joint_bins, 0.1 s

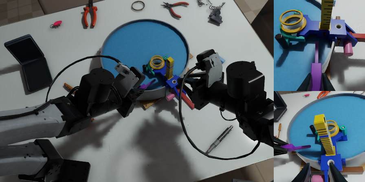R joints 37 72 25 22 -15 10, 263 -44 147, 54 74 -41, 71 -66 -25, 23. L joints -41 67 18 16 2 1, 244 83 102, 62 -57 -54, -68 -73 0, 12. Camera -88 -1 737, 46 12 -88, 13 -99 -7

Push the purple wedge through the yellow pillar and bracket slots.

128 128 128 128 128 128 58 127 133 129 131 127 128 0
